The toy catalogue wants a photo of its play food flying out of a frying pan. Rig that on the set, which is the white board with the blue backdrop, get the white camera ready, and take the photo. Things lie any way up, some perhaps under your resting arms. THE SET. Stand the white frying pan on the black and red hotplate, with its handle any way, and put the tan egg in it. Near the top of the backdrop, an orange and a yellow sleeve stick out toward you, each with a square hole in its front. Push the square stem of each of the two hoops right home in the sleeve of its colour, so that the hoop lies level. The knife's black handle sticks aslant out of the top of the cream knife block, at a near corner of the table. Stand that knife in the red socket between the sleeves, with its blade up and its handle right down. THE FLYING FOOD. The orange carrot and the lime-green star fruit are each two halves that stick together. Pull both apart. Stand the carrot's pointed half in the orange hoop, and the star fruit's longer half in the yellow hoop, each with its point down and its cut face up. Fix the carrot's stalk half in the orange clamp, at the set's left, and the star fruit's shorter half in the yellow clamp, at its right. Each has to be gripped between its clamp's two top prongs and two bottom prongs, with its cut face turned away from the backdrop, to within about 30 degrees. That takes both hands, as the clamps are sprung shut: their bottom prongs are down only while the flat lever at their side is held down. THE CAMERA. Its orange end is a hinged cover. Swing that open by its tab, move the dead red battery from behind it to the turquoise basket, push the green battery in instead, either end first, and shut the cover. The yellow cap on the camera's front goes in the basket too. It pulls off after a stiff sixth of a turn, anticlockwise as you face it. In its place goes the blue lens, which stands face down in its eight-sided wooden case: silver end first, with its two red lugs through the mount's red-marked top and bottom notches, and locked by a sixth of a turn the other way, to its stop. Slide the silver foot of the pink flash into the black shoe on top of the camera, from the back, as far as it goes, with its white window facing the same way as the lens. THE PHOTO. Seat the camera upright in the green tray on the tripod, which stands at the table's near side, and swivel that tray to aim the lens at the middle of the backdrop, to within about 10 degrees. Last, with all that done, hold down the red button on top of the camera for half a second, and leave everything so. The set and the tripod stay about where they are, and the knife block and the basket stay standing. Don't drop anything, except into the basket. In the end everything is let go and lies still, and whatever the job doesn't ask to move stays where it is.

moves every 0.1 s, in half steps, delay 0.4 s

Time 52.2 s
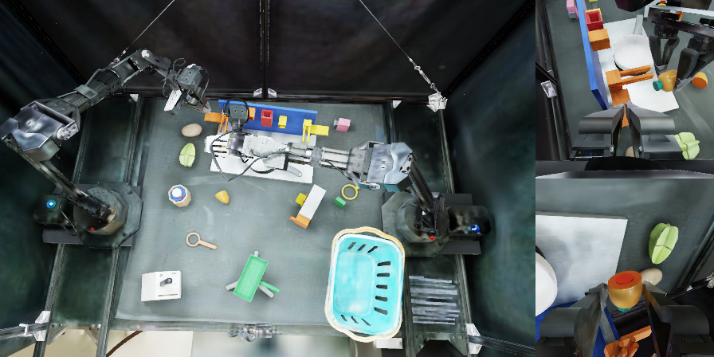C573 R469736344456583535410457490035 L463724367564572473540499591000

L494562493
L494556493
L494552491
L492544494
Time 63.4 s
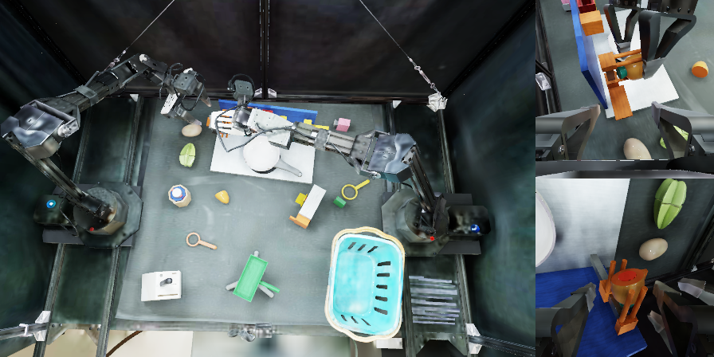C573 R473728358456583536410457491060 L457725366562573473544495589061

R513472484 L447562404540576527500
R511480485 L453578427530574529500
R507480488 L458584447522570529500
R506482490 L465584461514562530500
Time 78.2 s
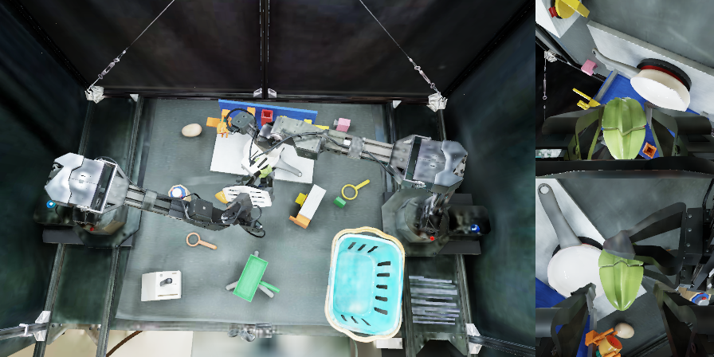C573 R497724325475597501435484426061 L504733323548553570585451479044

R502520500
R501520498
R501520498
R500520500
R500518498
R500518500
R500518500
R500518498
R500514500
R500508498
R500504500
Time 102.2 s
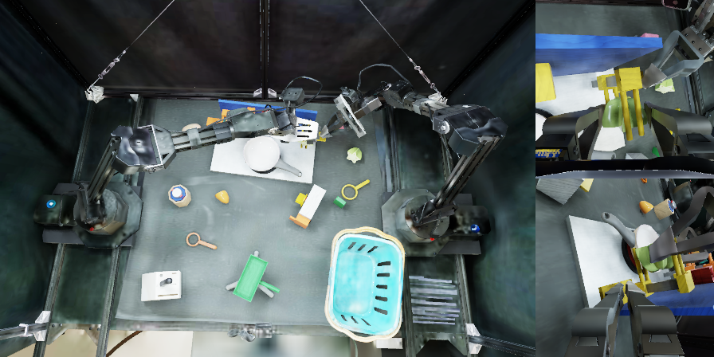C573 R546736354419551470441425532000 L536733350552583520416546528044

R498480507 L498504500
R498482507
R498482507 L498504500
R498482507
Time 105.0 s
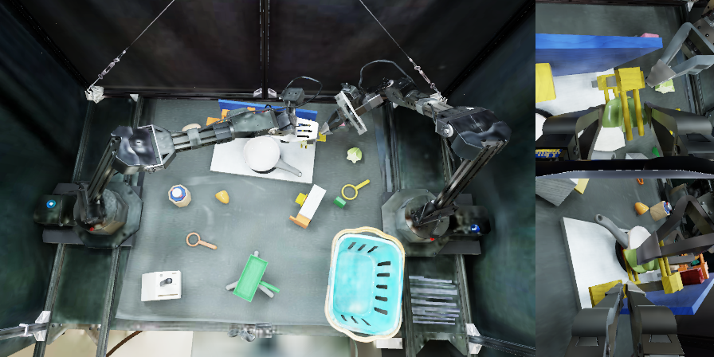C573 R545732355419550470442424530000 L536733350552583520416546528045

R529478515 L475438492
R526480514 L465416490499496494500
R523486511 L455412493499494494500
R516490506 L422406501492482494500
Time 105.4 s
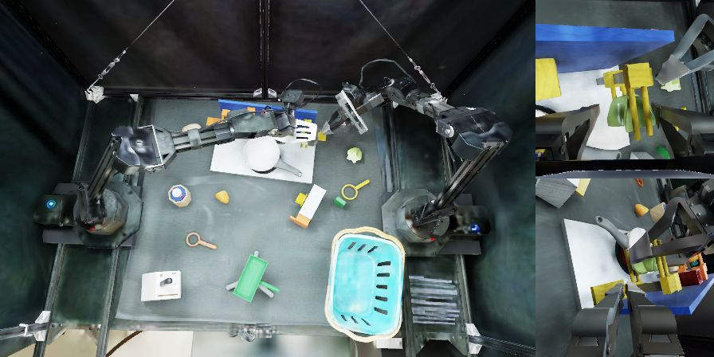C573 R547731355419550470442424530000 L533735349549585519414543528061

R512494507 L392404513488470493500
R507496504 L367414521483460492500
R505498503 L356428524482454492500
R503498503 L350450520480450493500
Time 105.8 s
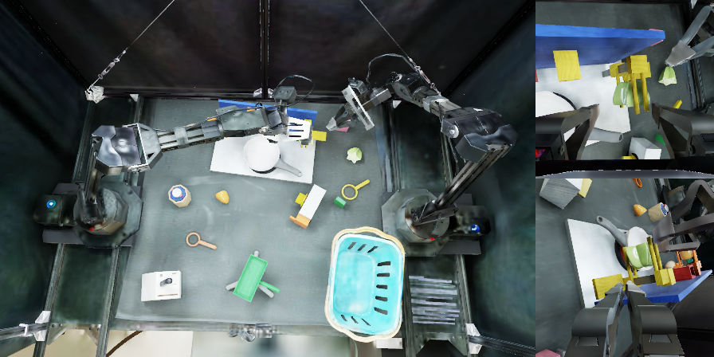C573 R550728356419550470442424530000 L525725346549585519414544525062

R503500503 L348468512478450495500
L347488508476446496500
R503500503 L347502506475440498500
L349526506471432499500
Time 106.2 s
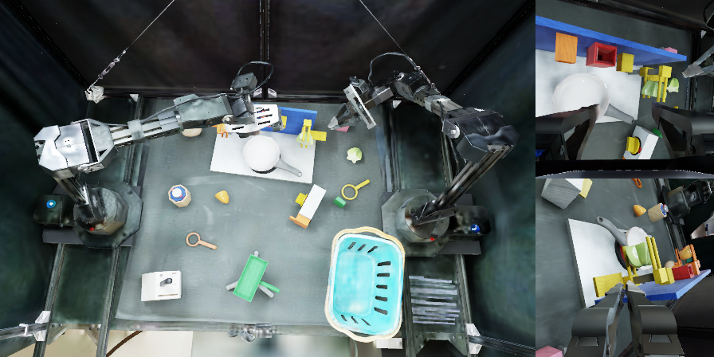C573 R551727357419550470442424530000 L501712349546586522412548497062

L351540507469426502500
R503500503 L367554511466422505500
L382564516464420505500
L405572524465418509500
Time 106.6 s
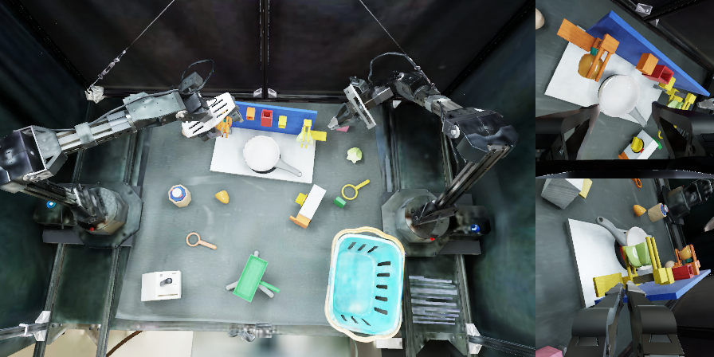C573 R551727357419550470442424530000 L474711349539589524421546458062

L419576531466416511500
L441578538468422512500
L455578542469428514500
L470574545472438513500
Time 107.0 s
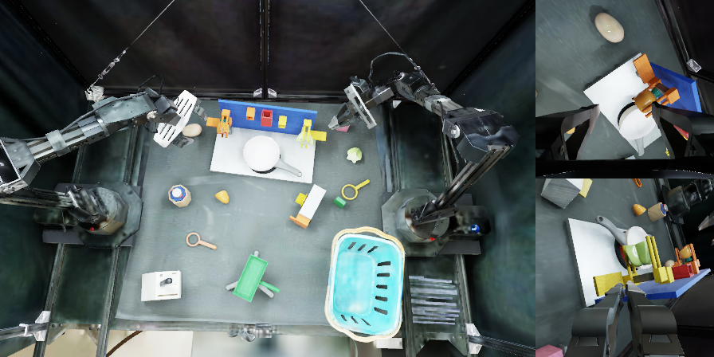C573 R551727357419550470442424530000 L452721352526594522452532418062

L482568550476442512500
L492560550482452509500
L498554548484458508500
L500546541487468507500
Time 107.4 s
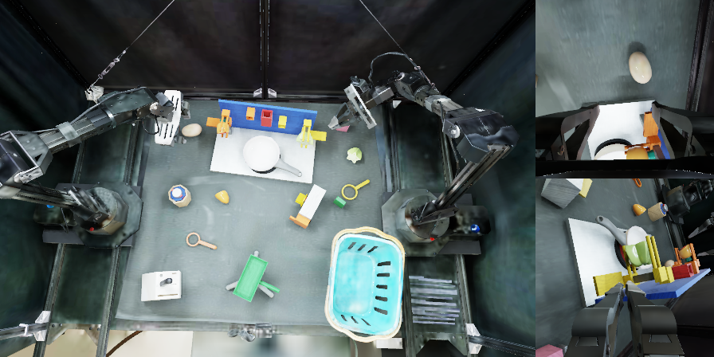C573 R551727357419550470442424530000 L442734358510599512492513401062

L503538536491474504500
L504528526492482502500
L503516520496486501500
L502510514496490501500
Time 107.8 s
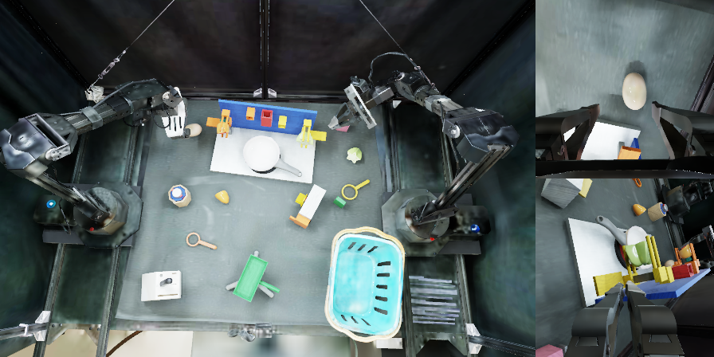C573 R551727357419550470442424530000 L441744365502600504517504401062

L502504510498494500500
L500502508
L501502506
L500500508
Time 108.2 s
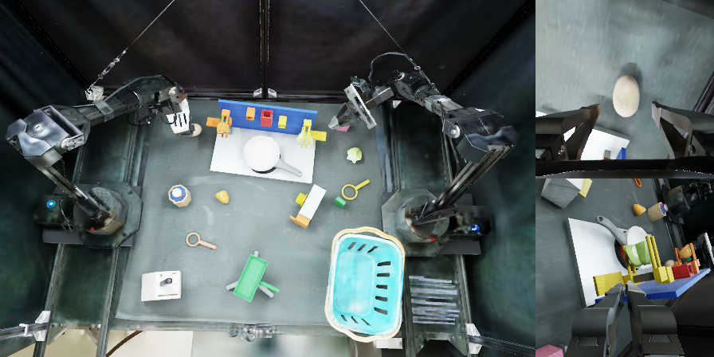C573 R551727357419550470442424530000 L441747368500600501523501403062

L501502506
L501502506
L500502506
L500502506
L501500506
L500502506
L500502506
L501500506
L501502506
L501502506
L500502506
L500502506
L501502506
L500502506
L500500506
L501502506
L501502506
L500502506
L501502506
L500502506
L501508506
L501514506
L500524506
L499532504
L497538503
L496540499
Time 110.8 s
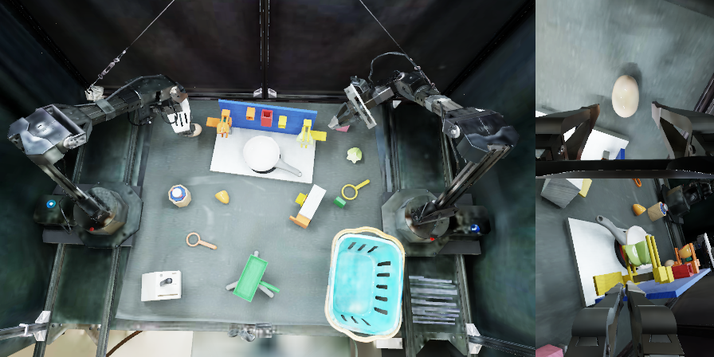C573 R551727357419550470442424530000 L442748368500600501523501403062

L496540501
L496540499
L496538499
L494534500
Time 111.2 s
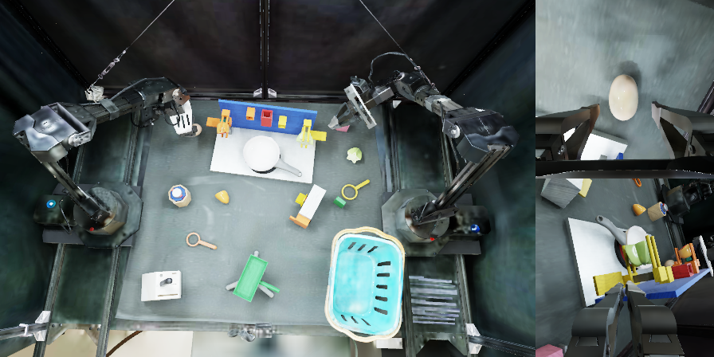C573 R551727357419550470442424530000 L442752369500600502523502403062

L493526498
L493520498
L494512500
L496510499
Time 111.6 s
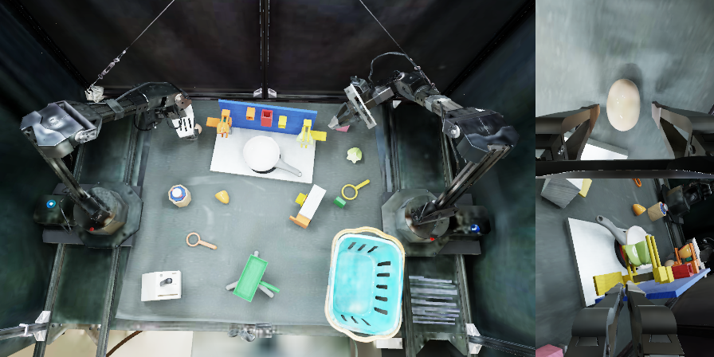C573 R551727357419550470442424530000 L443758369500600502523502403062

L494508500
L493508498
L496508499
L494506500
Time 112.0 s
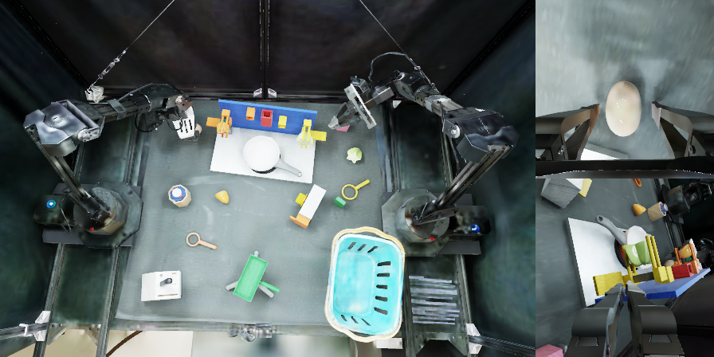C573 R551727357419550470442424530000 L442759369500600502523501403062

L493508498
L494506500
L496506499
L496506499
L496506499
L496506499
L496506499
L496506499
L496506499
L496506499
L496506499
L496504499
L498504499
L498504499
L498504499
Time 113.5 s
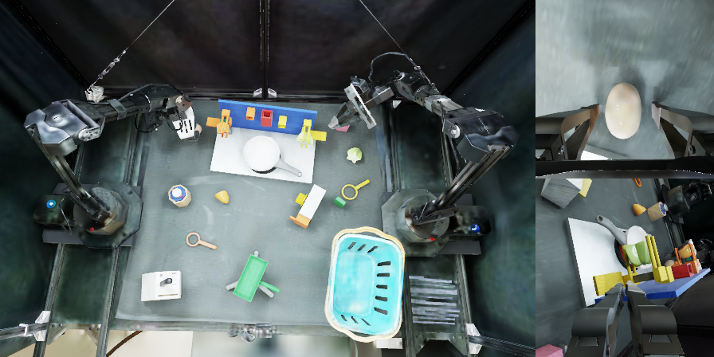C573 R551727357419550470442424530000 L442760369500600501524501403062

L498504499
L498504499
L498504499
hold
L498506499
L498510499
L498512499
L498514499
L498514499
L498514499
L500500500500500500500
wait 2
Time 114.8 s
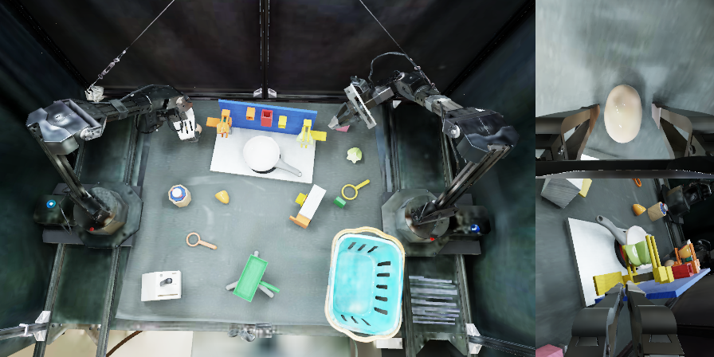C573 R551727357419550470442424530000 L442761369500600501524501403062

hold
L502500500500500500460
L500502500500500500460
L502500500500500500460
L501502498500500500465
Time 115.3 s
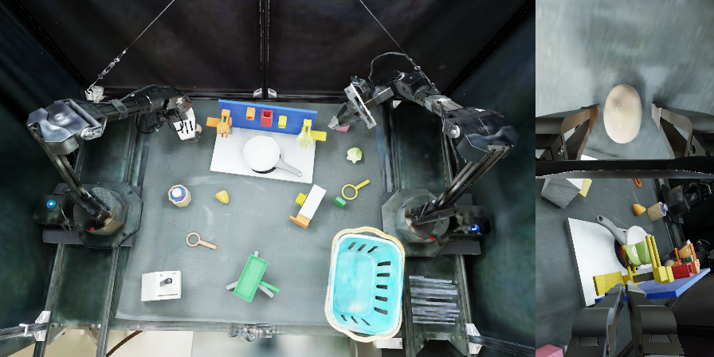C573 R551727357419550470442424530000 L442761369500600502524501403062

L501502498500500500465
L500502500500500500465
L500492500
L501480498
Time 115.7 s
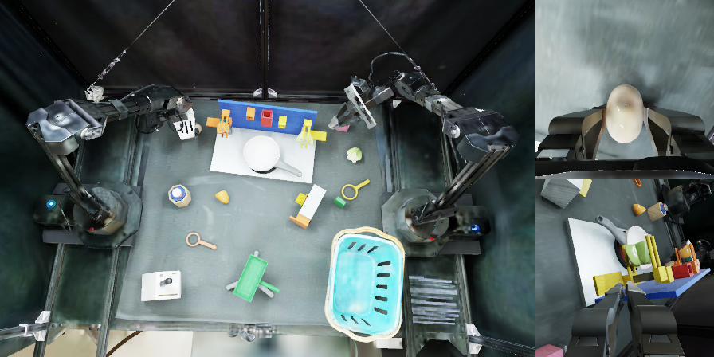C573 R551727357419550470442424530000 L442761369500600502524502403036

L500450500
L503424503
L504424466500528498490
L504438427500558498490
L503456400496580501490
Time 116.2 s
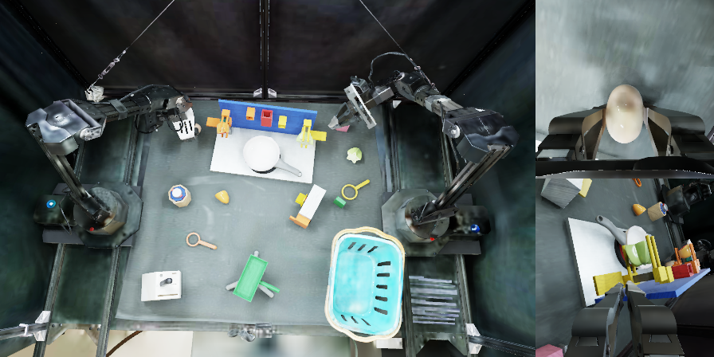C573 R551727357419550470442424530000 L441759369499600501524501403036

L501470392497592503490
L496476402494594501490
L494480411496594501490
L492484420494592501490
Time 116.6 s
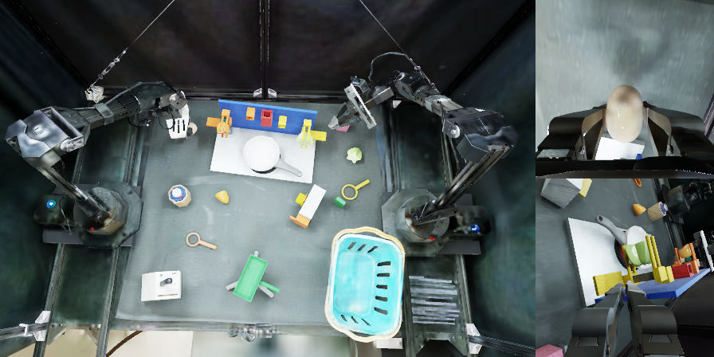C573 R551727357419550470442424530000 L441748360500600501496501400036

L493486423494592501490
L493488434494594501490
L494488437496594501490
L496488445494594501490
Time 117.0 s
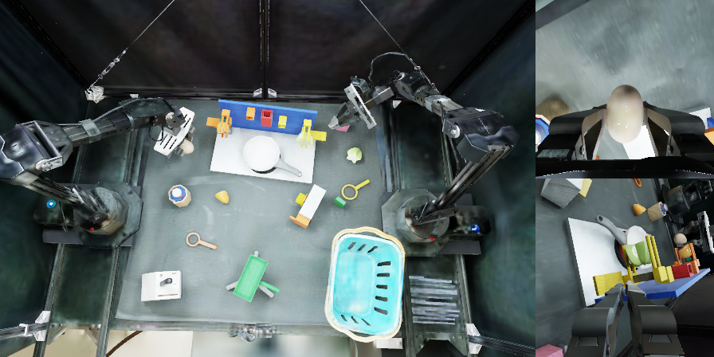C573 R551727357419550470442424530000 L441743344499600499440498420036

L500488452494594501490
L502490460494594501490
L507488463494592500490
L515488471496592499490
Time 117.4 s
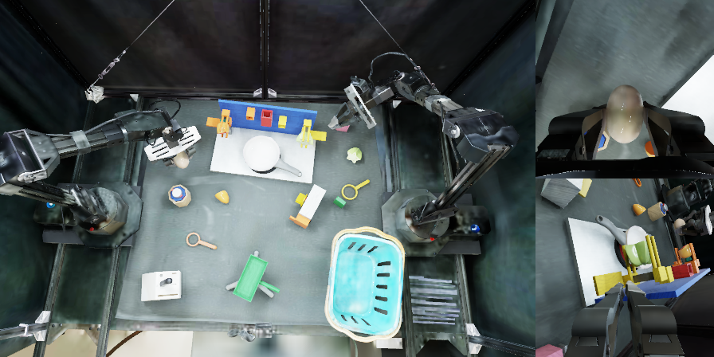C573 R551727357419550470442424530000 L440741333497600497405496468036

L523486476496594499490
L535482485495594497490
L543480491495594497490
L553480497495592497490
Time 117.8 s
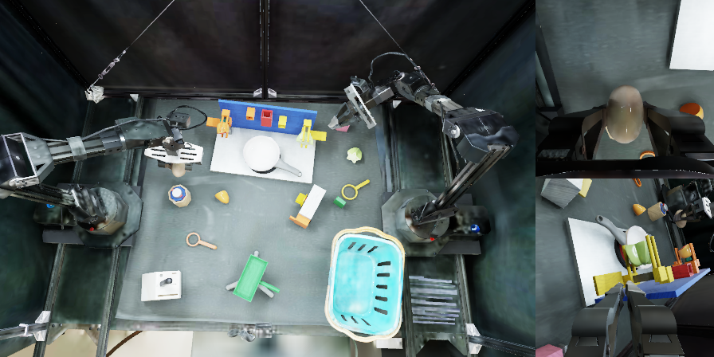C573 R551727357419550470442424530000 L440739327494600496404495527036

L560482501495594497490
L570484507495594497490
L577484511495592495490
L589486517497592495490
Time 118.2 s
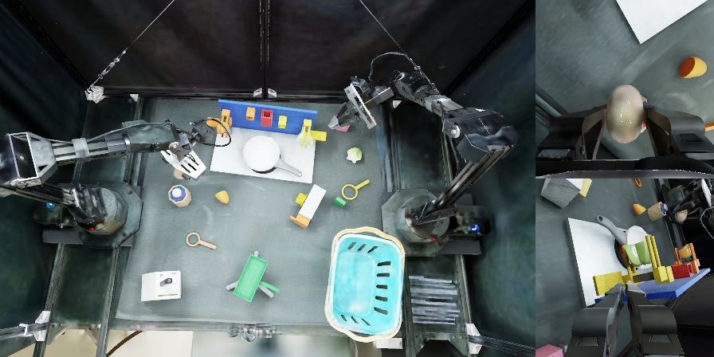C573 R551727357419550470442424530000 L445736325492600496436498577036

L598488518497592495490
L607494522497592495490
L613498529496594493490
L614504533496588493490
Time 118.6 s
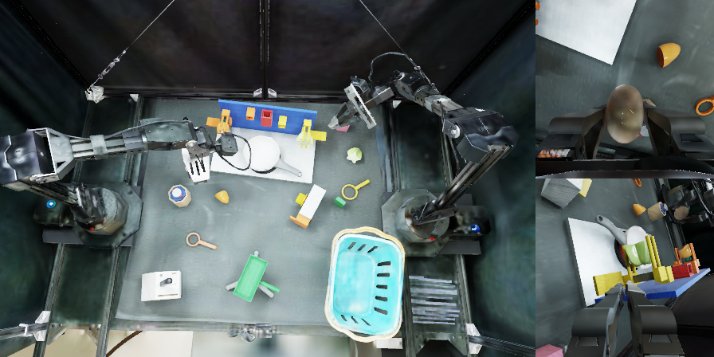C573 R551727357419550470442424530000 L456734327492600497491502600036

L612508533496580493490
L604514535498570492490
L595516534499562494490
L585518534499550494490
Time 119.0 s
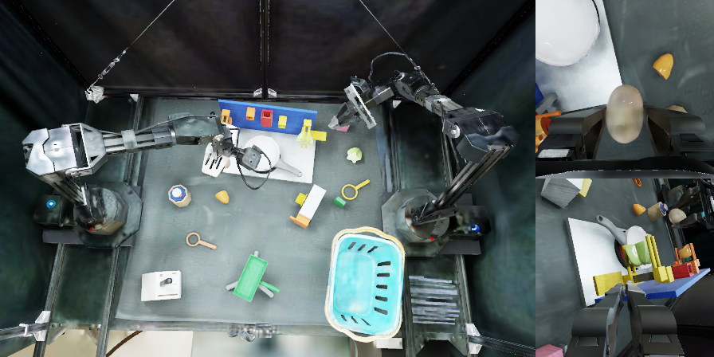C573 R551727357419550470442424530000 L474735333492600499548504587036

L573516537500542494490
L559514537500530492490
L548510533500520494490
L535504524500512494490
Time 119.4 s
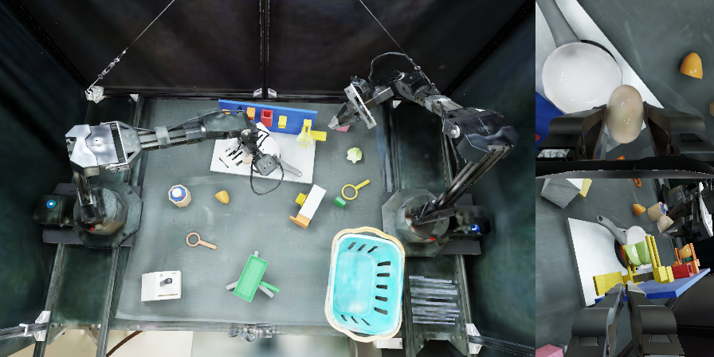C573 R551727357419550470442424530000 L489739338494600500580505560036

L527496516500508494490
L519490510500506494490
L512488507
L512486505
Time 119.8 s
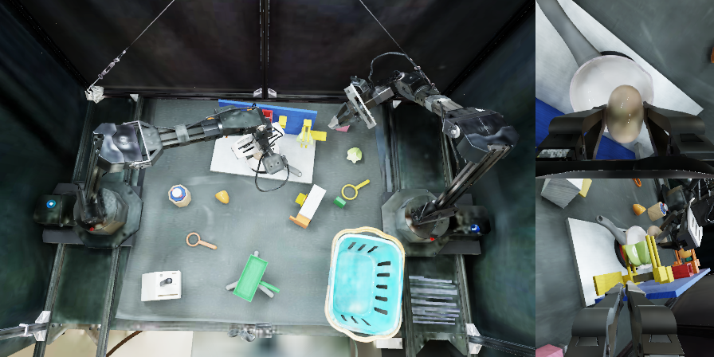C573 R551727357419550470442424530000 L497744344495600501588504547036

L510486506
L510486506
L509486504
L509486504
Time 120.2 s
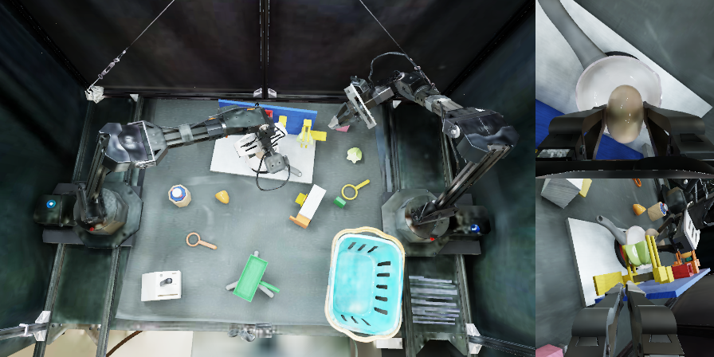C573 R551727357419550470442424530000 L498744344495600501590504544036

L507488504
L507488502
L505492503
L504490501
L506490500
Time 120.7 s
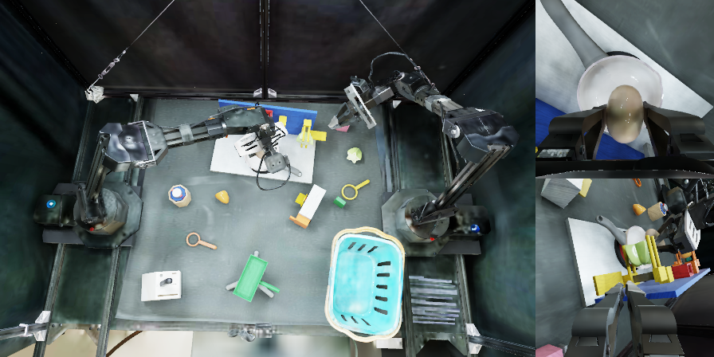C573 R551727357419550470442424530000 L499744344496600501590503544036

L506490500
L504492501
L504492499
L502492501
L504492501
L504492501
L504492499
L502494501
L504492501
L502494501
L502494500
L504494501
L504492501
L504518501
L503560503
L501580504
L498556500
L496524499
L498506499
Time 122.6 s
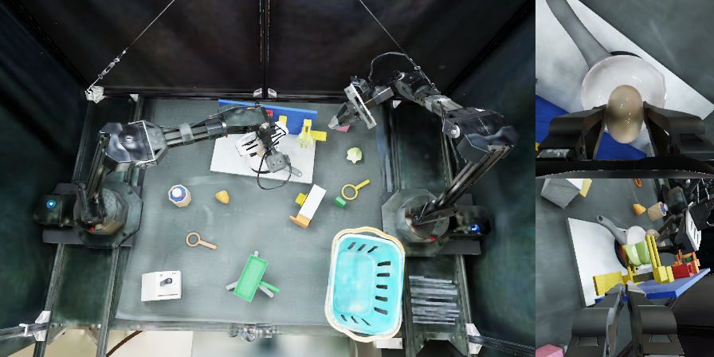C573 R551727357419550470442424530000 L500747345498600502590501544036

L496506499
L496504499
L497504497
L496504499
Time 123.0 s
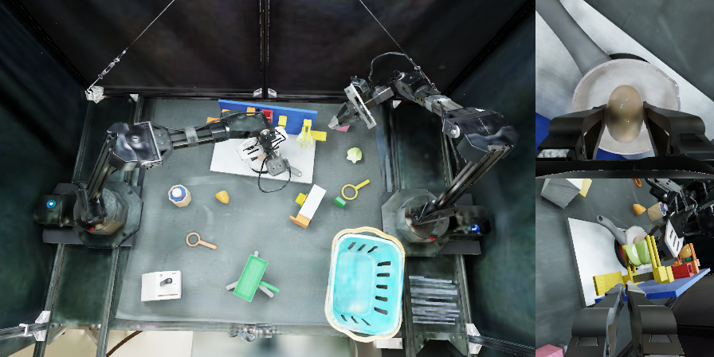C573 R551727357419550470442424530000 L500753345498600502590501544036

L496504499
L498504499
L498504499
L496504499
hold
L496502499
L498502499
L497504497
L496502499
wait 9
L502498500500500500523
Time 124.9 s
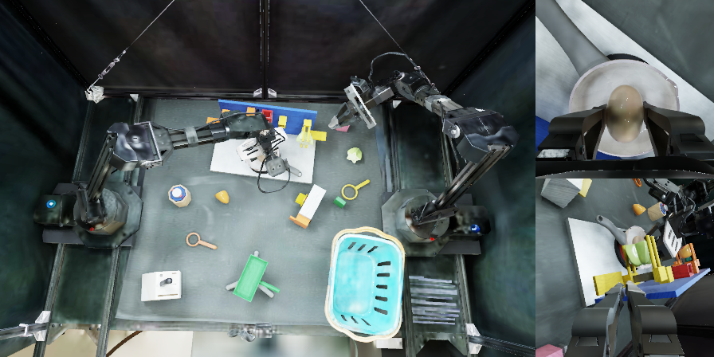C573 R551727357419550470442424530000 L499754345497600501590502544036

L500498500500500500523
L500492502500500500519
L502484500
L502460500
L504438501
L503422497
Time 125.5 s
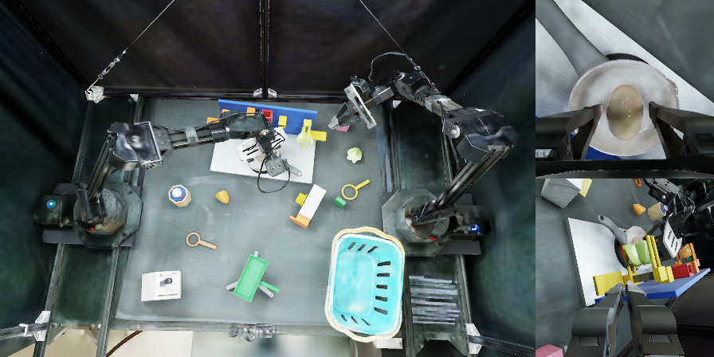C573 R551727357419550470442424530000 L499754345497600501590502544057

L500416492502498493500
L480420447503488489500
L461426403503480487500
L442444368502478485500
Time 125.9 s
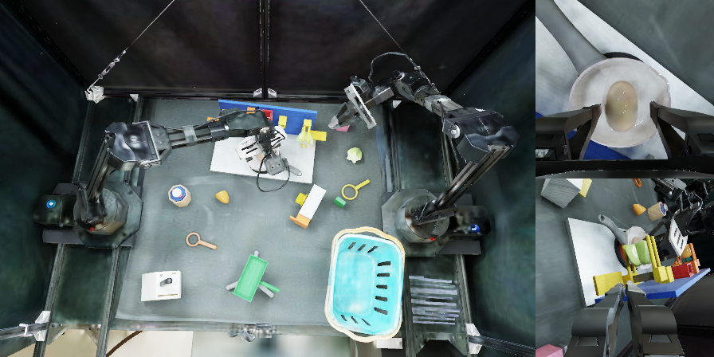C573 R551727357419550470442424530000 L498748345495600500590504544057

L432464356500478485500
L419484362498474486500
L412498372497472486500
L406518375493470487500
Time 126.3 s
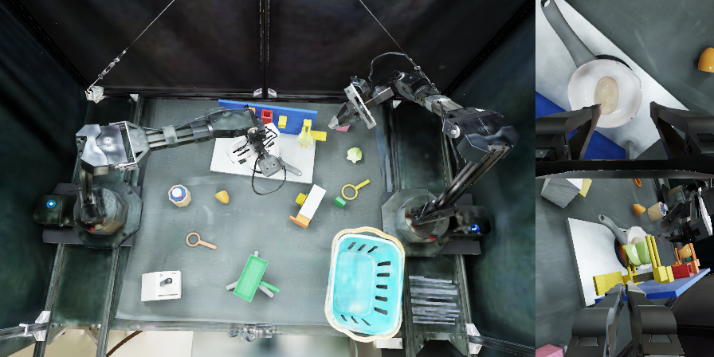C573 R551727357419550470442424530000 L491736333502600502584498555057

L405530378491470488500
L412542390489470488500
L419550399487470491500
L430552413488472493500
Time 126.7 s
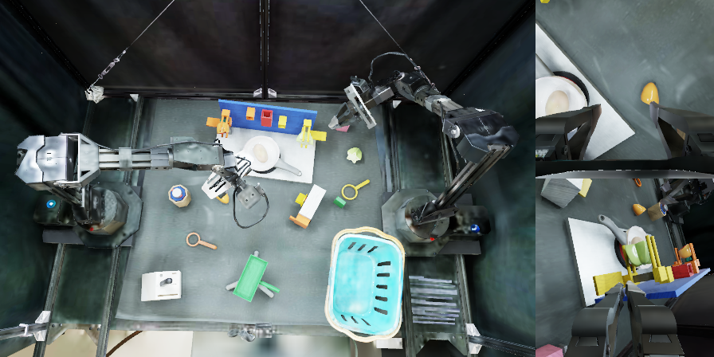C573 R551727357419550470442424530000 L476734310510599501571492570057

L439552421488474495500
L449548430489478497500
L458546441489480499500
L469542452492484500500
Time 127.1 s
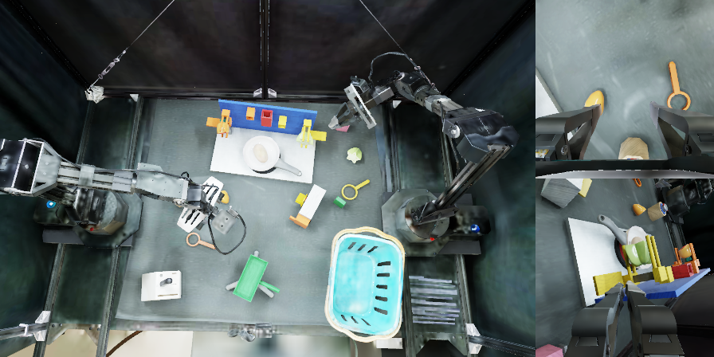C573 R551727357419550470442424530000 L462740292518598497554493584057

L477536458492486502500
L484528471496492501500
L490524478499496502500
L493518487
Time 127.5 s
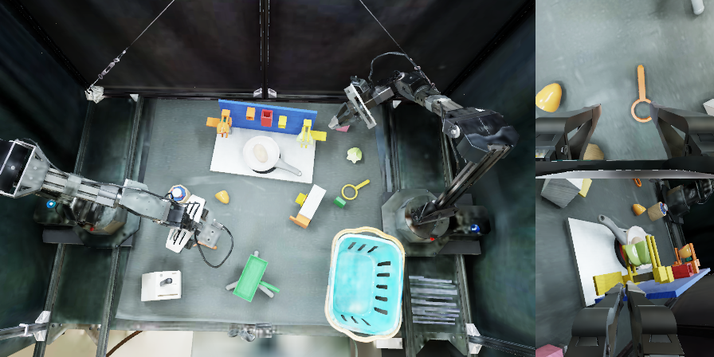C573 R551727357419550470442424530000 L454747281522597492541498591057

L494514493
L495514497
L495514497
L497512497
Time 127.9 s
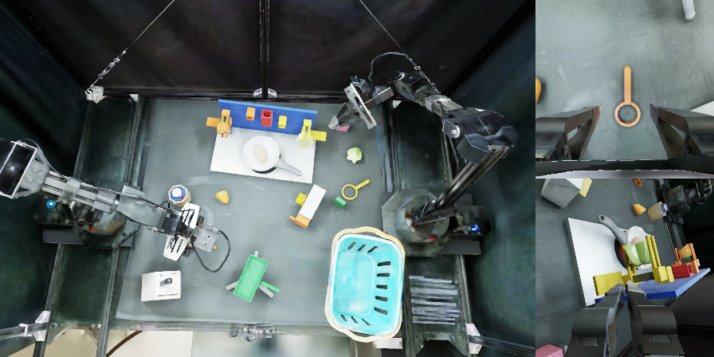C573 R551727357419550470442424530000 L453749277524597490537500593057

L495512497
L495512497
L495514497
L495514497
L495514497
L495512497
L495512497
L497510497
L498510499
L498510499
L498506499
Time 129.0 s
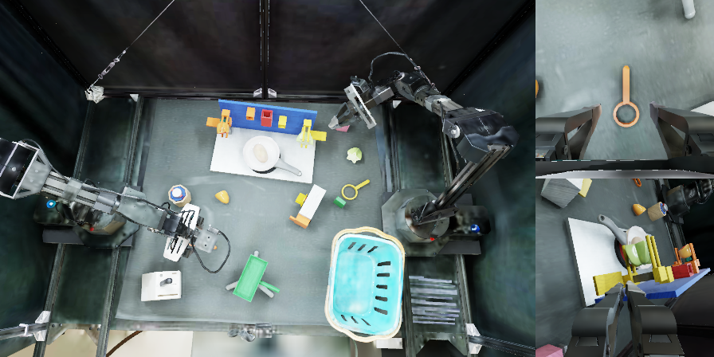C573 R551727357419550470442424530000 L453749277523597491537500593057

L498508499
L498506499
L498508499
L498508499
L498506499
L498506499
L498506499
L498508499
L498508499
L498506499
L498506499
L500506498
L500512498
L500516498
L503526495
L505534495
L505538495
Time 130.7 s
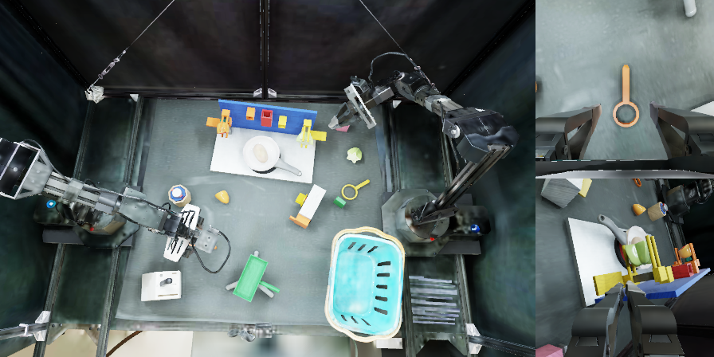C573 R551727357419550470442424530000 L453750277522597491537500593057

L505538495
L505534495
L505530495
L503522497
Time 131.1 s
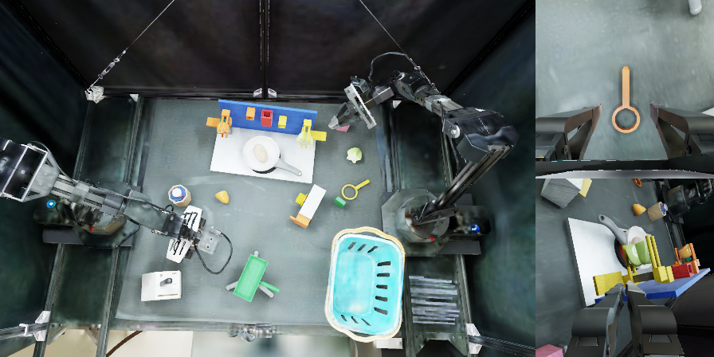C573 R551727357419550470442424530000 L454755277522597491537500593057

L498518499
L498510499
L498506499
L498506499
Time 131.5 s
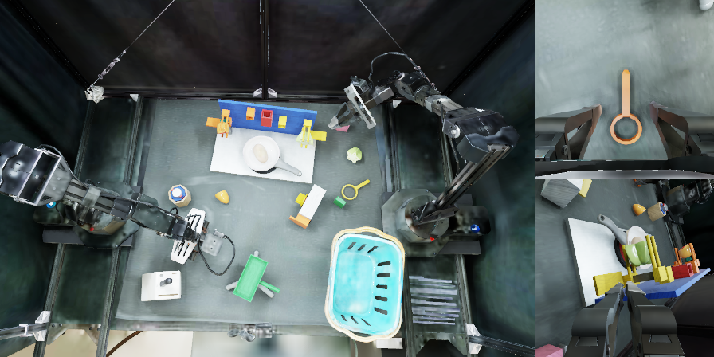C573 R551727357419550470442424530000 L455759276522597491537500593057

L498506499
L498504499
L498504499
L498504499
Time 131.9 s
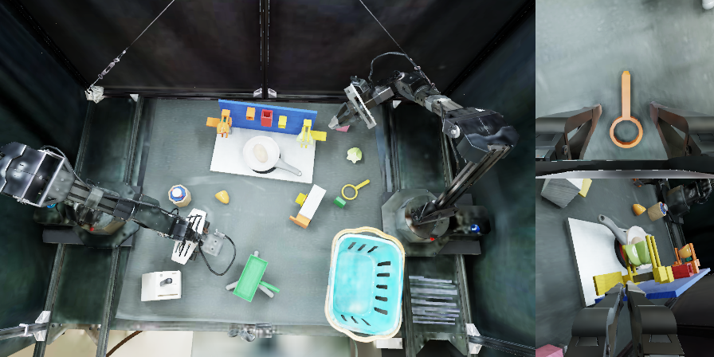C573 R551727357419550470442424530000 L455760276522597491537500593057

L498504499
L498504499
L498504499
L498504499
L498504499
L498504499
L498504499
L498504499
L498502499
L498502499
L498502499
L498502499
L498502499
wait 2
R500500500500498500534 L498502500500500500460
R500500500500500500534 L500502500500500500460
R505504495506492499524 L500492500498500500460
R510508489512482499505 L501480498500500500476
R520516472526458497500 L502452500500500500491
